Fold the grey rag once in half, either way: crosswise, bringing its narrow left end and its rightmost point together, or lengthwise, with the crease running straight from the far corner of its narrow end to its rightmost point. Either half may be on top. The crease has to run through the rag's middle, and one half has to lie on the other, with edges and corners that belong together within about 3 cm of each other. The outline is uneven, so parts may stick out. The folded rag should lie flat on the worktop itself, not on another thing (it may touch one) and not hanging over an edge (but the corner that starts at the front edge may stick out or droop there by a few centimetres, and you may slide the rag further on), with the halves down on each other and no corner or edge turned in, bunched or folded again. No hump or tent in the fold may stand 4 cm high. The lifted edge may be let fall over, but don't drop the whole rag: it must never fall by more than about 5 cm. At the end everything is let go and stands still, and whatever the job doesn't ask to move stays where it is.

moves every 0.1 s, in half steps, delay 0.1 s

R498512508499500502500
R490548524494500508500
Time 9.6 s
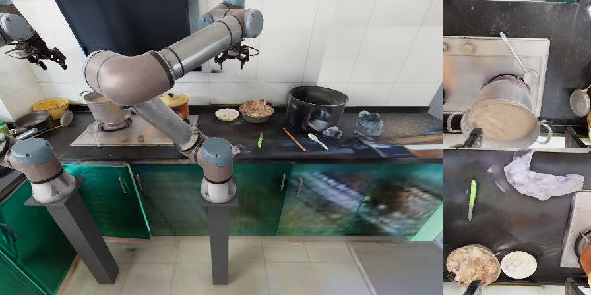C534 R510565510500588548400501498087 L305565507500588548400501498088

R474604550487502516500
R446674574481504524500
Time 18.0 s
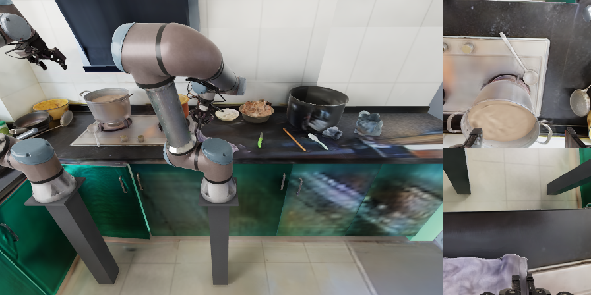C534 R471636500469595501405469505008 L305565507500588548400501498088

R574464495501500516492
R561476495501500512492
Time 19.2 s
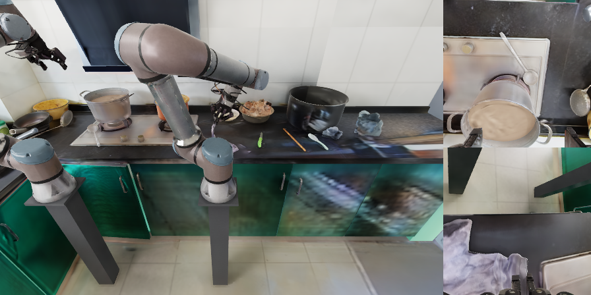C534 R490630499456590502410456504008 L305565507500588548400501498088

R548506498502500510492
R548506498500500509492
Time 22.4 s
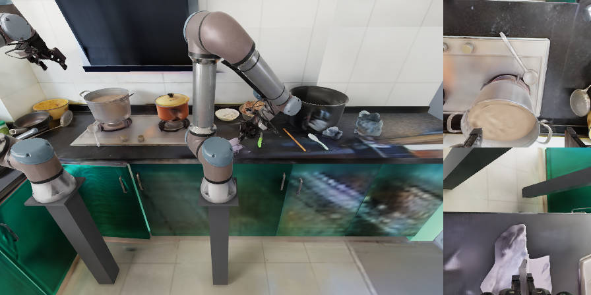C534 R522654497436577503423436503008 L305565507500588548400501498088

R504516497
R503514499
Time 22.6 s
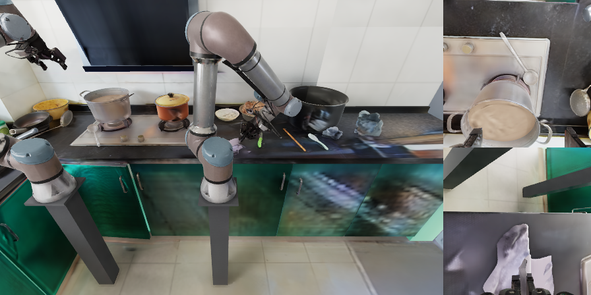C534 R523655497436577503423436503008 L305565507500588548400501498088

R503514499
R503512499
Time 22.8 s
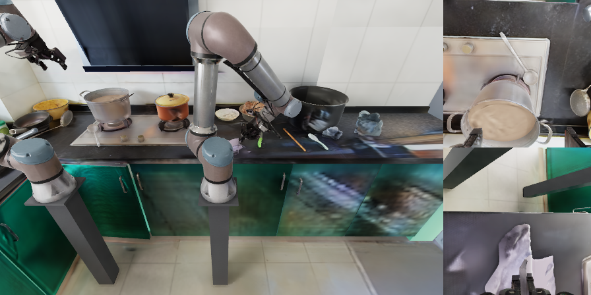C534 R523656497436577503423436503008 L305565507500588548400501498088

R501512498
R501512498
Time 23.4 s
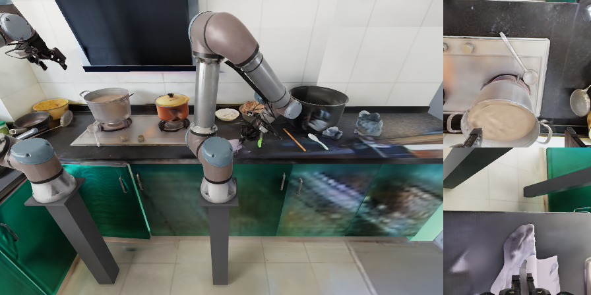C534 R523658497436577503423436503008 L305565507500588548400501498088

R501510498
R501510498
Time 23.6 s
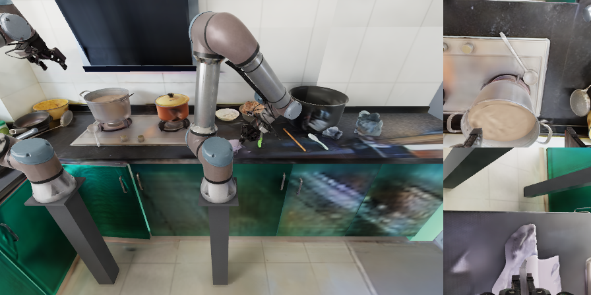C534 R524658497436577503423436503008 L305565507500588548400501498088

R501510498
R502510496
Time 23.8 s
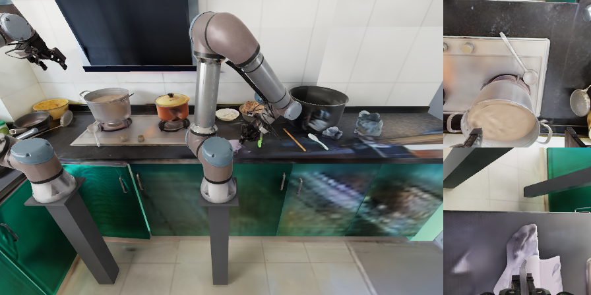C534 R524659497436577503423436503008 L305565507500588548400501498088

R501508498
R501506498
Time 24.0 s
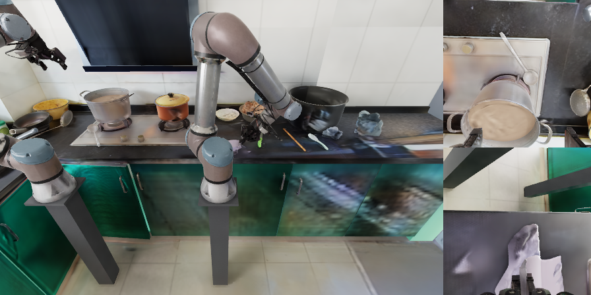C534 R524659497436577503423436503008 L305565507500588548400501498088

R501504498
hold
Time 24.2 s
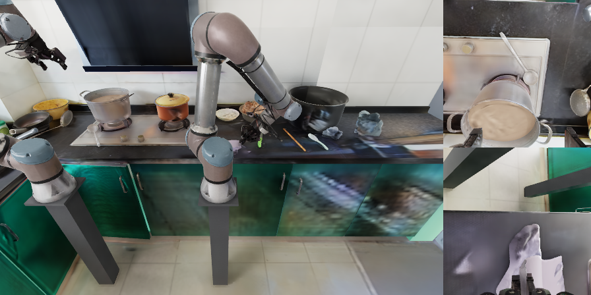C534 R524660497436577503423436503008 L305565507500588548400501498088

hold
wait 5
R500500500499500502525
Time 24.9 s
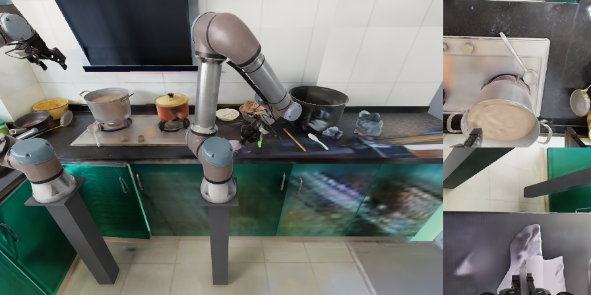C534 R524660497436577503423436503008 L305565507500588548400501498088

R500500500499500502525
R500500500500500500525
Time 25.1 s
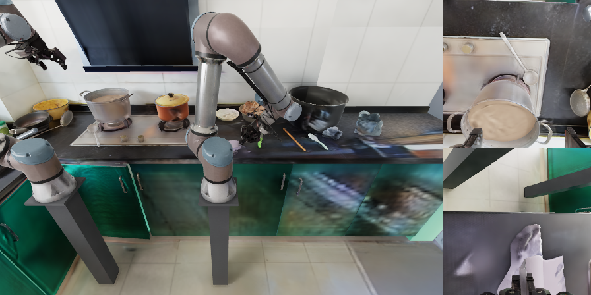C534 R524660497436577503423436503008 L305565507500588548400501498088

R502500501500500500525
R502500501500500500514
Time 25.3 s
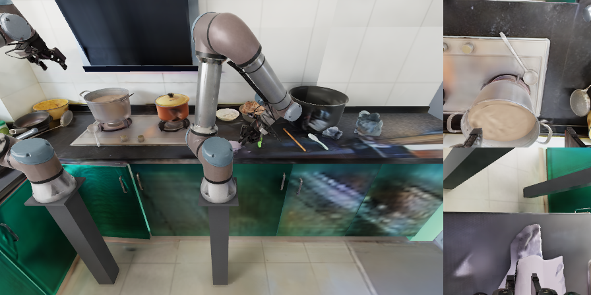C534 R524660497436576503424436503027 L305565507500588548400501498088

hold
hold
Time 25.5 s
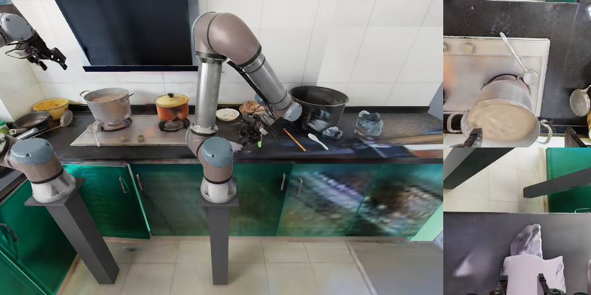C534 R524660497436577503424436503033 L305565507500588548400501498088

hold
hold
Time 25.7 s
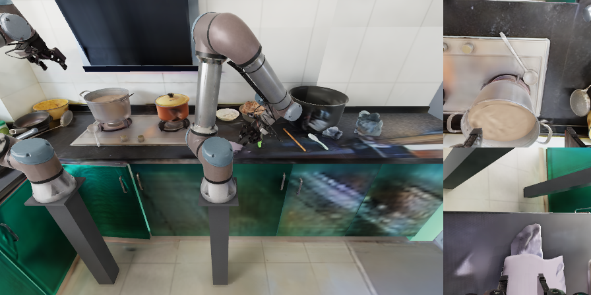C534 R524660497436577503424436503033 L305565507500588548400501498088

hold
hold
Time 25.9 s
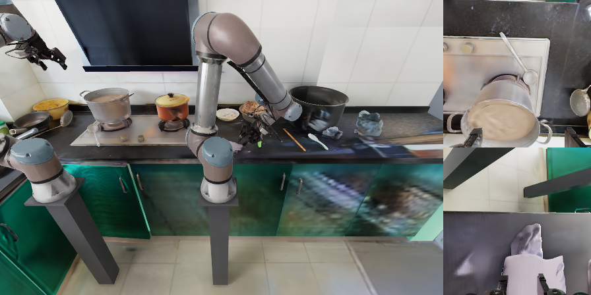C534 R524660497436577503424436503034 L305565507500588548400501498088

hold
R511484501503504495500
R521468502507506490500
R533436506514510482540
R538410508520514474540
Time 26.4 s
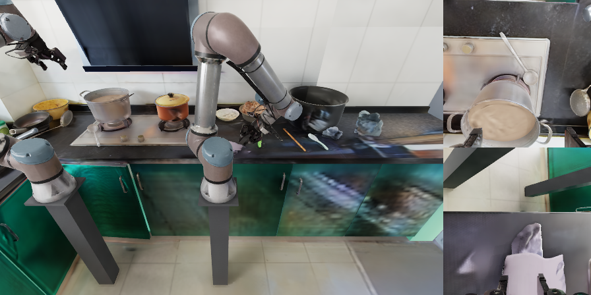C534 R525658497437578504422437503034 L305565507500588548400501498088

R532386516522516471540
R523372521524518467540
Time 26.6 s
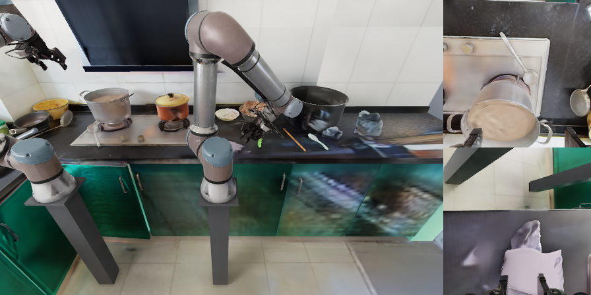C534 R528653498441580509420441503041 L305565507500588548400501498088

R511382523521516472539
R502396523519514476523
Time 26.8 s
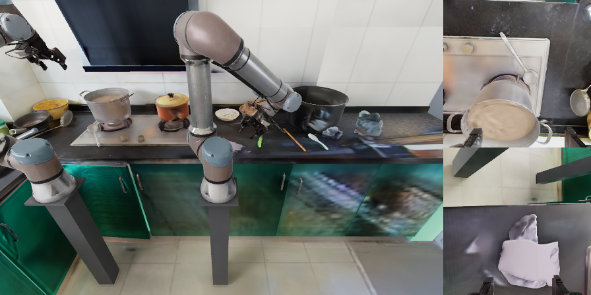C534 R529646499447583515416446503069 L305565507500588548400501498088

R496428516513508484514
R496454512507506490514
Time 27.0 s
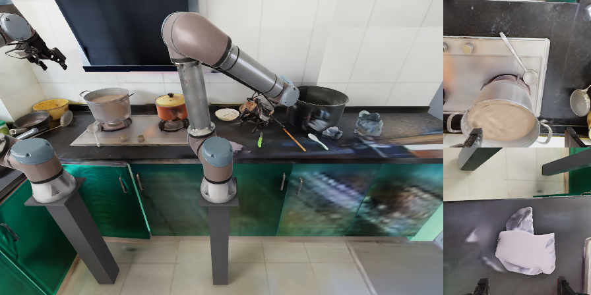C534 R530638501453586521413451504086 L305565507500588548400501498088

R497476505505502496500
R496488503
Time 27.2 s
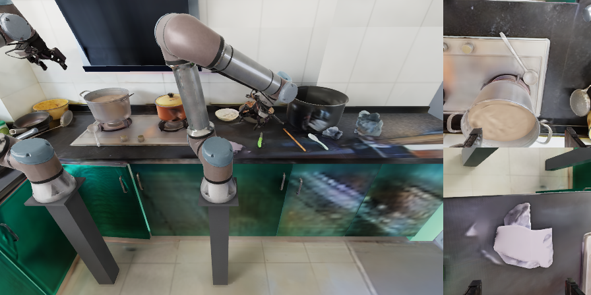C534 R530636501455586522412453504087 L305565507500588548400501498088

R499494502
R499496502
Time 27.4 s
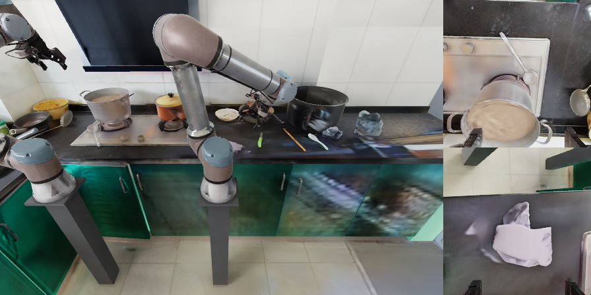C534 R529635501455586523412453504087 L305565507500588548400501498088

hold
hold
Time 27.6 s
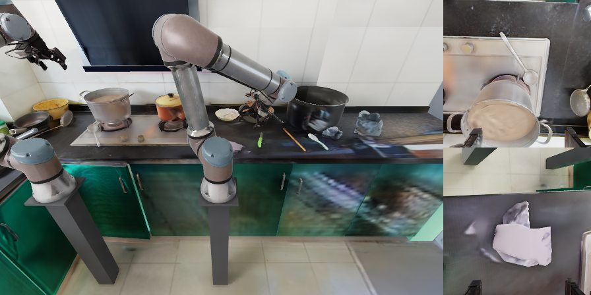C534 R529635501455586523412453504087 L305565507500588548400501498088

hold
hold
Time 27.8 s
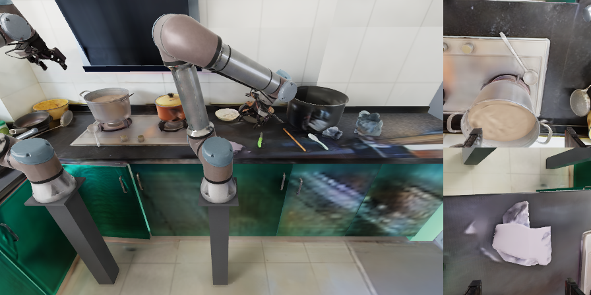C534 R529635501455586523412453504087 L305565507500588548400501498088

hold
hold
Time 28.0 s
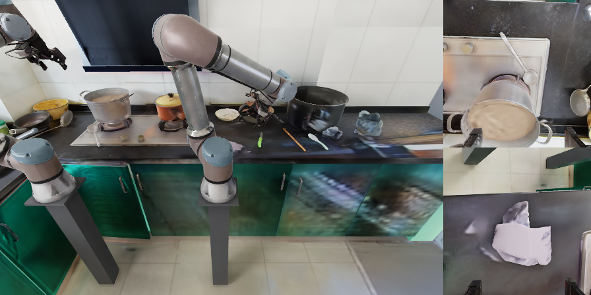C534 R529635501455586523412453504087 L305565507500588548400501498088

hold
hold
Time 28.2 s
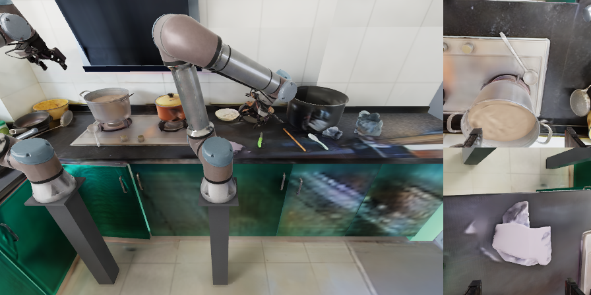C534 R529635501455586523412453504087 L305565507500588548400501498088

hold
hold
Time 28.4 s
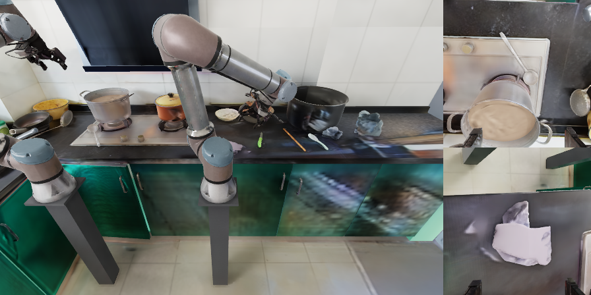C534 R529635501455586523412453504087 L305565507500588548400501498088

hold
hold
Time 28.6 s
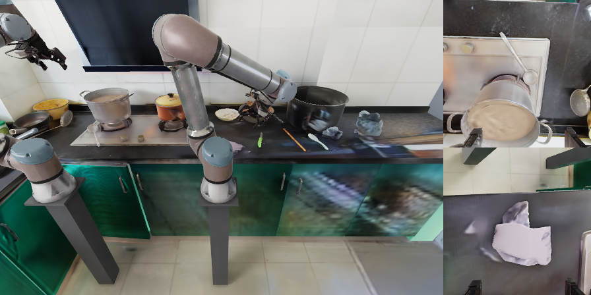C534 R529635501455586523412453504087 L305565507500588548400501498088

hold
hold
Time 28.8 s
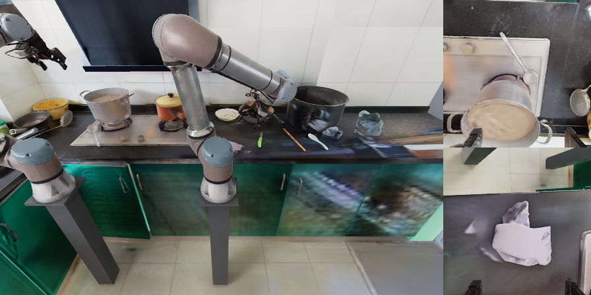C534 R529635501455586523412453504087 L305565507500588548400501498088

done
